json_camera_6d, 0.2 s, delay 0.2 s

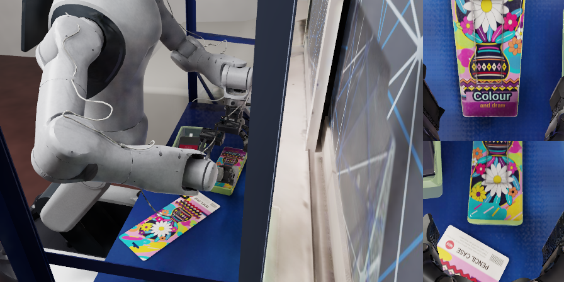R 19 93 1157, 25 5 97, 95 17 -26, 118. L 58 31 1282, -13 98 17, -95 -17 25, 116. Camera 803, 0 -84 -55
{"right": {"position": [0.019, 0.093, 1.157], "rotation": [0.180, -0.984, 0.009, 0.951, 0.172, -0.255], "gripper": 0.118}, "left": {"position": [0.058, 0.031, 1.282], "rotation": [-0.276, 0.127, -0.953, -0.953, -0.167, 0.254], "gripper": 0.116}}

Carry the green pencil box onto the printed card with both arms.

{"right": {"position": [0.019, 0.093, 1.157], "rotation": [0.180, -0.984, 0.009, 0.951, 0.172, -0.255], "gripper": 0.118}, "left": {"position": [0.065, 0.032, 1.280], "rotation": [-0.272, 0.124, -0.954, -0.954, -0.167, 0.251], "gripper": 0.118}}
